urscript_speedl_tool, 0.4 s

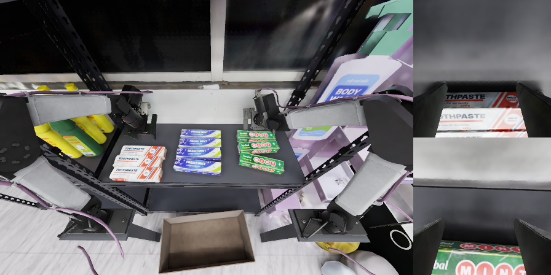R 231 515 507, -1 61 79, 100 -1 2, 86. L -304 510 430, 3 93 37, 100 -1 -4, 86. Camera 568, -1 77 63, 100 2 0

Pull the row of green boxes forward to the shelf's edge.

speedl(in_tool([-0.049, -0.025, -0.058, 0.07, -0.38, 0.01]), a=5) # right
rq_move(1) # right
speedl(in_tool([-0.035, -0.115, -0.141, 0.33, 0.04, 0.09]), a=5) # left
rq_move(119) # left
